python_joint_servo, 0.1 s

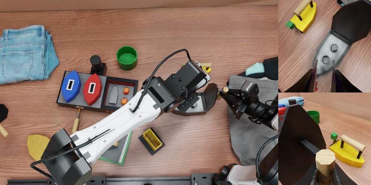R joints -37 91 38 -23 -77 -74, 295 -269 134, 64 73 -23, 75 -66 1, 17. L joints -52 105 91 -44 0 0, 279 -126 186, 33 -42 -84, -80 -60 -1, 28. Camera 25 31 893, 34 -1 -94, -3 -100 0
right.servo_j([-0.651, 1.585, 0.668, -0.394, -1.339, -1.296])
right.gripper.move(0.017)
left.servo_j([-0.913, 1.824, 1.584, -0.773, -0.001, -0.004])
left.gripper.move(0.028)

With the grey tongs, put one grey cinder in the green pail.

right.gripper.move(0.000)
left.servo_j([-0.914, 1.836, 1.584, -0.762, -0.002, -0.007])
left.gripper.move(0.026)
